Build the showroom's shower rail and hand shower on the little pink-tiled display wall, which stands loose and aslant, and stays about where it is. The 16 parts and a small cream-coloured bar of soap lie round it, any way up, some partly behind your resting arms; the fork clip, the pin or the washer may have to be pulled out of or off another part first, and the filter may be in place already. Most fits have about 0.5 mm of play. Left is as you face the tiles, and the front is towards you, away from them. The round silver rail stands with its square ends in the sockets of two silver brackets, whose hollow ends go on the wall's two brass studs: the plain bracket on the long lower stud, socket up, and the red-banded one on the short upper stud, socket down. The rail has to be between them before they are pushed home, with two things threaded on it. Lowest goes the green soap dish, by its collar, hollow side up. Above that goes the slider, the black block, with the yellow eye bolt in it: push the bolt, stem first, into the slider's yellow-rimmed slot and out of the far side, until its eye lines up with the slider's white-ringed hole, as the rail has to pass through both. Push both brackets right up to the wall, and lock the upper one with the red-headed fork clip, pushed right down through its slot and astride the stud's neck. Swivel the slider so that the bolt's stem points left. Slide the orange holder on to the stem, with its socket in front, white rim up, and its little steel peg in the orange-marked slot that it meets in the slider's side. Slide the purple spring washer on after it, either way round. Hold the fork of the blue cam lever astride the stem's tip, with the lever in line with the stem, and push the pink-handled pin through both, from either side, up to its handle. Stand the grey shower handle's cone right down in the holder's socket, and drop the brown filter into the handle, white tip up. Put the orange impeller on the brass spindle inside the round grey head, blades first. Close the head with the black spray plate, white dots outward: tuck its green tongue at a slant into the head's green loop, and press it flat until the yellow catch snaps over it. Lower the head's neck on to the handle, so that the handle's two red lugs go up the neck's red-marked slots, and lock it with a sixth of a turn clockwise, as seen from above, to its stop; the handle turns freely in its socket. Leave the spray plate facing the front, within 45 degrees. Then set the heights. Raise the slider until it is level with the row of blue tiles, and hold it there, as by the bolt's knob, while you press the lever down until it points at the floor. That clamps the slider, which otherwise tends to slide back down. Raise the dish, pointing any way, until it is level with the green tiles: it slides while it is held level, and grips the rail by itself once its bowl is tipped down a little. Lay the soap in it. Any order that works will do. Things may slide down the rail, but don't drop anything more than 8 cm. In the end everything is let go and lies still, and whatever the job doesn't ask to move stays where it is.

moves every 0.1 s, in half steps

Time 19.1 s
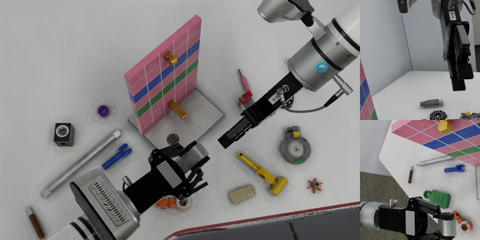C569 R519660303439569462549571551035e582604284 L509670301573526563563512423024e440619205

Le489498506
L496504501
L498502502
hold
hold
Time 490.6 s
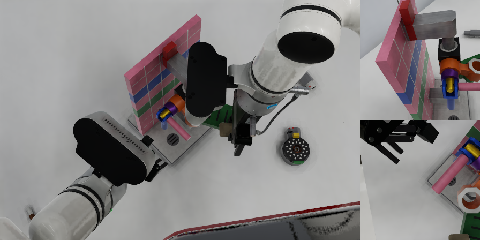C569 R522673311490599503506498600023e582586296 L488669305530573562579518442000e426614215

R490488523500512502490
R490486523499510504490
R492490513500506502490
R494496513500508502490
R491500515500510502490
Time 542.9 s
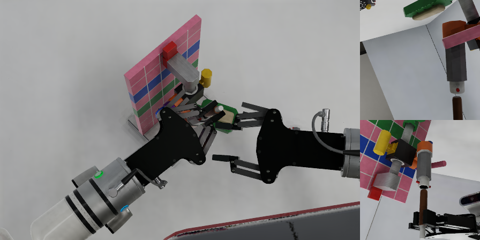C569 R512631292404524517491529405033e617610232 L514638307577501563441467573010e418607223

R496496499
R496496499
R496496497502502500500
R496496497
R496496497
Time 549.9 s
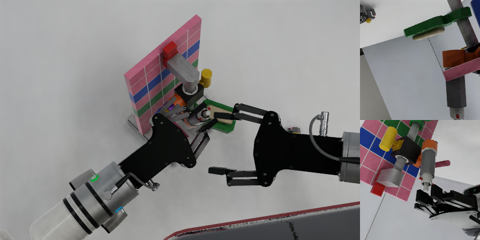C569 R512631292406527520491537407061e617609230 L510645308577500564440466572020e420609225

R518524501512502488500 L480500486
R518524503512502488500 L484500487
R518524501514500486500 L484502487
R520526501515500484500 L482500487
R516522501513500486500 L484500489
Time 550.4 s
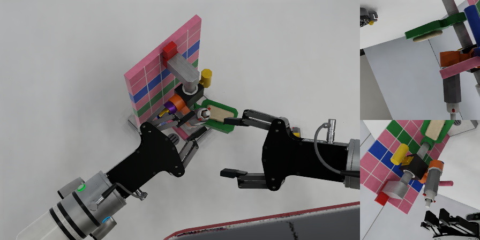C569 R516637292410535524496549413061e618607227 L507645304577500564440466572020e418608223

R518524501513500486500 L491500494
R520524501514500486500 L496500497
R520526501515500484500
R516522501511500486500
R518522501513498486500
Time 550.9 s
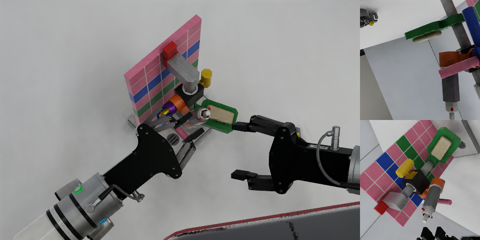C569 R520642293414543529503559419061e619606224 L506645304577500564440466572020e417607222

R520526501515498484500
R520528501513498484500
R516522501510498488500
R518522503511498486500
R520524501513498484500
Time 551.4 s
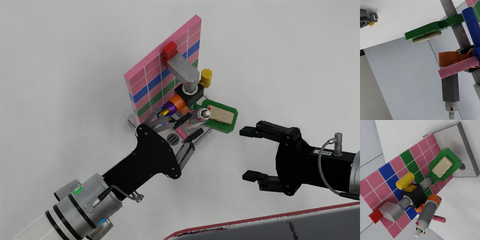C569 R524648294420550532512567427061e619605222 L506645304577501564440466572020e417607222

R520524501513498482500
R516522501511498486500
R516520501511496486500
R518524501511496486500
R518526501513496484500
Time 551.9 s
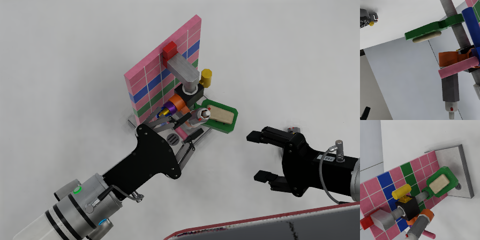C569 R528654294426557536524572435061e619605220 L506645304577501564440466572020e417607222

R516522501511498486500e489504484
R516520501509498485500
R518522501511496484500
R518524501511496484500
R514520500509496485500
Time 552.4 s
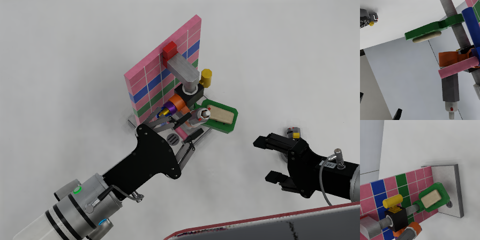C569 R532659295433563539536574443061e617606217 L506645304577501564440466572020e417607222

R514520500509496485500
R516524501509494483500
R518526499509494481500
R516520501509496485500
R516520501508496487500
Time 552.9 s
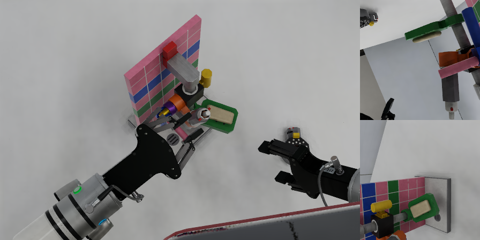C569 R536664295441569542549572451061e615607216 L506645304577501564440466572020e417607222

R518524501509494483500
R520528501509494481500
R516522499507496485500
R516522499505496485500
R518526499507494483500
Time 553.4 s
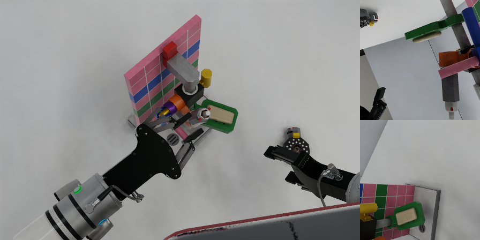C569 R540670296449573545562568459061e612608214 L506645304577501564440466572020e417607222

R518524501507492481500
R516522501505494485500
R514522500507494485500
R518526501507494483500e481508491
R520526501505494481500
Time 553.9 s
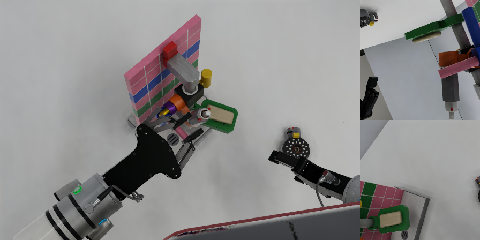C569 R545676296458578547574560468061e609609213 L506645304577501564440466572020e417607222

R516522499505494485500
R516522499505494485500
R520526499505494481500
R518528499505492481500
R516524499503494484500
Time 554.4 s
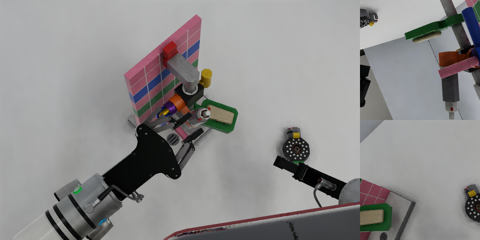C569 R549681297467581549584549476061e606611212 L506645304577501564440466572020e417607222

R518522501503494484500
R518524501503492482500
R518526499503492480500
R516522499503494482500
R516522501503494484500
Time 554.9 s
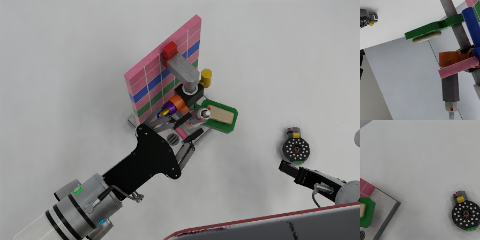C569 R553686297476583550592536483061e603613212 L506645304577501564440466572020e417607222

R518526499501492482500
R518526499501492482500
R514522500503492484500
R514520500501494484500
R512518500500494486500
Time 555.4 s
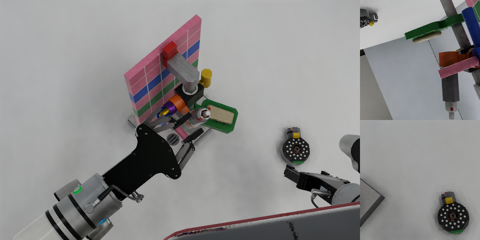C569 R557691298485585550597523490061e601615213 L506645304577501564440466572020e417607222

R512516500500494488500e506504515
R512516498500494488500e510502516
R514514500502494488500
R514514500500496490500
R510510500499498492500
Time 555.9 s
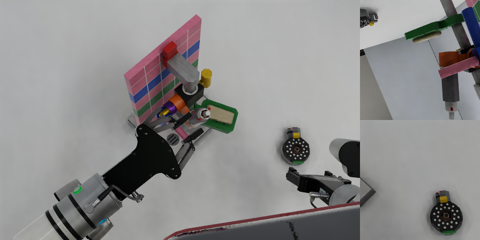C569 R559695298491586550599514494061e601616216 L506645304577501564440466572020e417607222

R506510499499498494500
R507510497499496494500e510500514
R509510497499496492500e511500516
R512510500501496492500
R510510500499498494500
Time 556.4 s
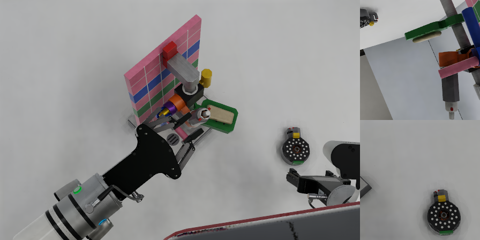C569 R560696298494586550600509497061e601616218 L506645304577501564440466572020e417607222

R508508499499498494500
R506506499
R507506497499498496500
R506506499e510500514
R506506499501498496500e511500516
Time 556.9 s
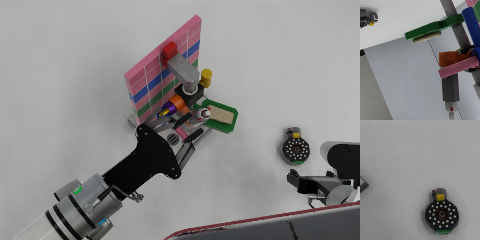C569 R561697298495586550600507498061e602617220 L506645304577501564440466572020e417607222

R510506500501496494500
R511508498499498494500
R508506499499498494500
R506506499
R504506499501498496500
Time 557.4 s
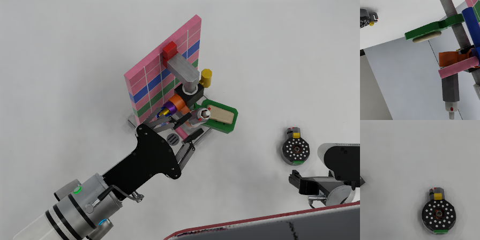C569 R562698298498586550600503500061e602617221 L506645304577501564440466572020e417607222

R506508499
R504506499499498496500e508500515
R504504499e510500516
R506502499
R509504497
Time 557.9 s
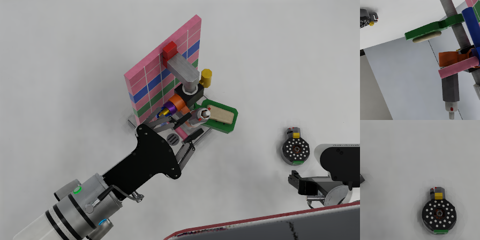C569 R562699298499586550600501501061e603617223 L506645304577501564440466572020e417607222

R507504497
R507504497
R504502499
hold
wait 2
R494502511
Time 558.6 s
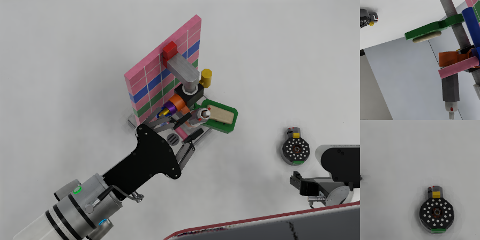C569 R563700298499587550600500501061e603617224 L506645304577501564440466572020e417607222

R488502520
R483500530
R481500529
R483502528
R485500520
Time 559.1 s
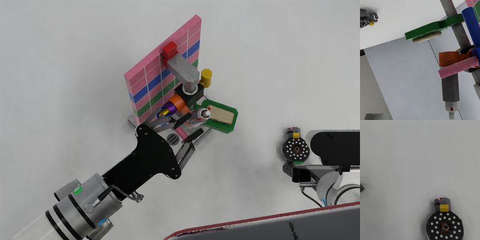C569 R560700304500587550600500501061e601619229 L506645304577501564440466572020e417607222

R489504518e501504533
R489508518e502502537
R493508519
R493506517
R491506517
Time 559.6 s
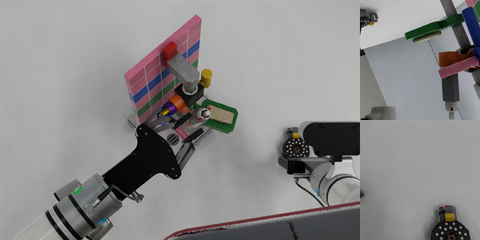C569 R559702308500587550600500501061e600620235 L506645304577501564440466572020e417607222

R490504512
R492506509e502500523
R494508509e504498525
R498508510
R498506510
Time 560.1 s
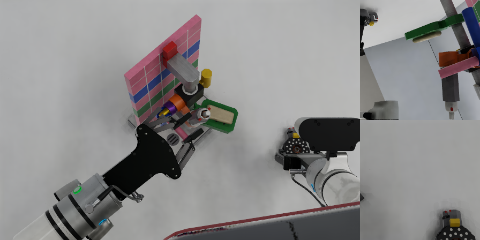C569 R558704310500587550600500501061e600620239 L506645304577501564440466572020e417607222

R497506508
R497506508
R495506505e501498518
R495504505e503498521
R497504506
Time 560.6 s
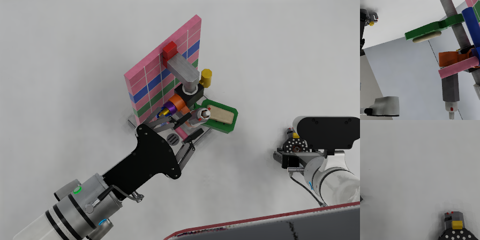C569 R558706312500587550600500500061e601620242 L506645304577501564440466572020e417607222

R499504506
R497504506
R495504505
R495504503
R495504503
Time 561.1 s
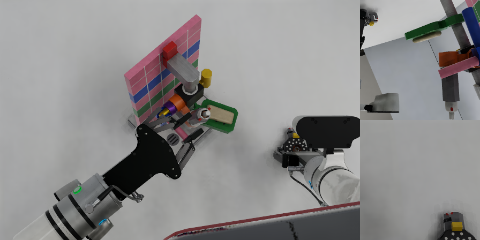C569 R558707312500587550600500501061e600619243 L506645304577501564440466572020e417607222

R495504505e501498518
R495504505e503496521
R499504506
R499504506
R497502504
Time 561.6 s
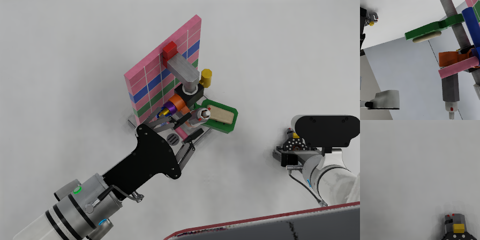C569 R558709313500587550600500501061e601619245 L506645304577501564440466572020e417607222

R496498501
R496498501
R496498501
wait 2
R498500500500502500460
R498500500500502500460
R500500500500500500460
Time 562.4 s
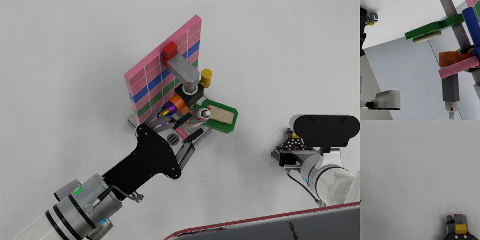C569 R557708313500587550600501500054e600619245 L506645304577501564440466572020e417607222

R502500500500500500460
R502500500500500500460
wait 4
R500488500
R500476500
R502470500
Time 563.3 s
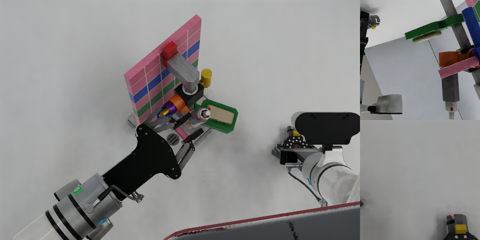C569 R557705313499587550600501500054e601619245 L506645304577501564440466572020e417607222

R504478501
R500478500499502504490
R498474498497504508490
R498472498496504510490
R500480498499502506490
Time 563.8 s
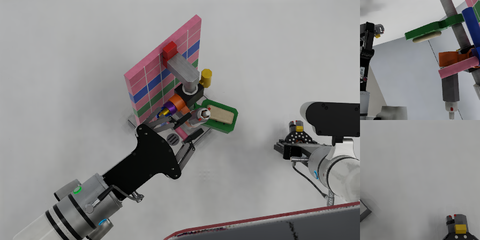C569 R556699313495587549600506498054e605617246 L506645304577501564440466572020e417607222

R498480498496504510490
R495476495494506513490
R494472499495506515490
R492474497495504515490
R496482497496504512490
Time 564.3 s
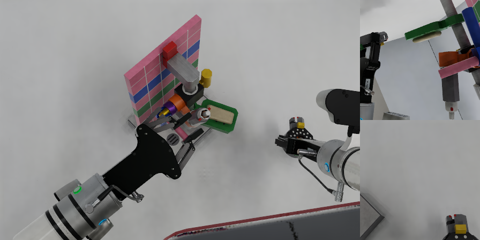C569 R554693313487588546598518494054e609615246 L506645304577501564440466572020e417607222

R494482497496504510490
R491478494494504513490
R490472496493506515490
R492472497494506513490
R492476497494504511490
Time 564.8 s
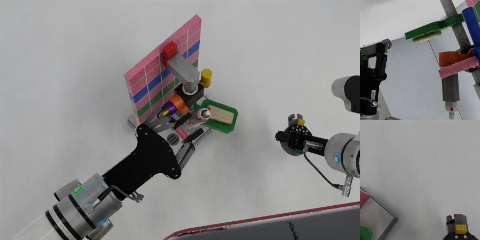C569 R552687312478588542595529488054e613612246 L506645304577501564440466572020e417607222

R492478497494504511490
R490476496494504511490
R488474496494504513490
R488472496494504513490
R488472496494504513490
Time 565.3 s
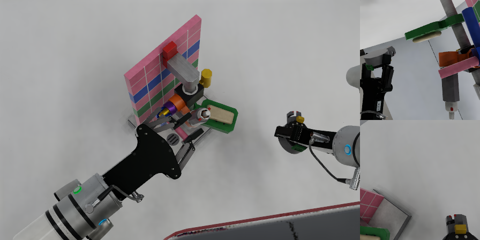C569 R549680311470588538591539483054e616609247 L506645304577501564440466572020e417607222

R492484499497502508490
R494484499497504508490
R488478496494504511490
R487474496492504511490
R487474496492504511490
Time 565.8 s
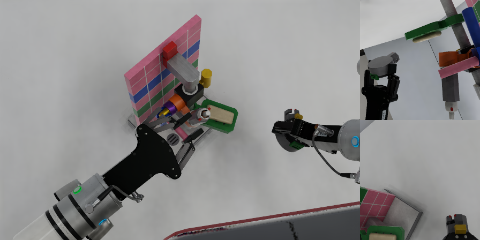C569 R546675310464586534586545477054e618607249 L506645304577501564440466572020e417607222

R487472496492504511490
R492482497495502507490
R490482496495502507490
R488478496492504511490
R487472496492504511490
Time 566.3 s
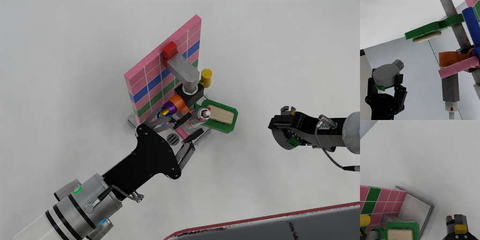C569 R544669309457585530581551471054e620605250 L506645304577501564440466572020e417607222

R487474496492504511490e500500500
R485474495492504511490e500500500
R489482494494502509490
R489482494494502509490
R488478496492504511490
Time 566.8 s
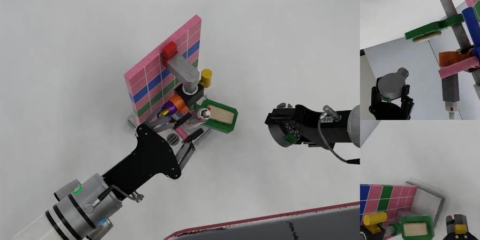C569 R540663308450582527575557466054e621604251 L506645304577501564440466572020e417607222

R485476495490504511490
R487476496490504511490
R487476496490504511490
R492484497493502507490
R490484496493502507490
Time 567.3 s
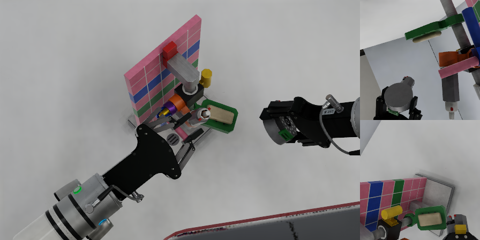C569 R537657307444580522569560459054e621603253 L506645304577501564440466572020e417607222

R488480496490504509490
R485476495490504511490
R485476495490502511490
R487476496488502510490
R492486497493502505490
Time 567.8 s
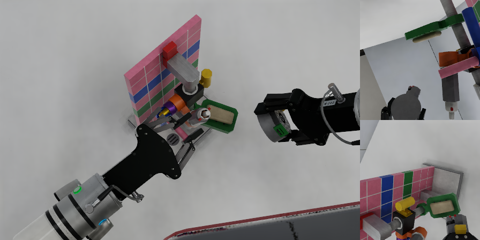C569 R533651307437576517562562452054e621602256 L506645304577501564440466572020e417607222

R492486497493502505490
R487480494490504509490
R484476497488504510490
R483478495488502510490
R486478498488502510490e491506507
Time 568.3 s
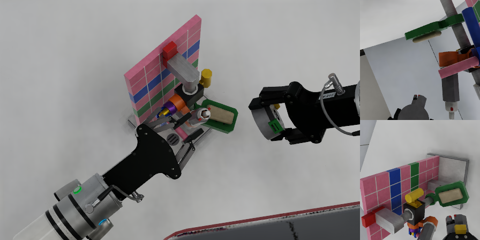C569 R530646306432572513556562446054e621602258 L506645304577501564440466572020e417607222

R485480495488504510490
R481478493486504512490
R479476492486502512490
R480476497486502512490
R485484495488502508490
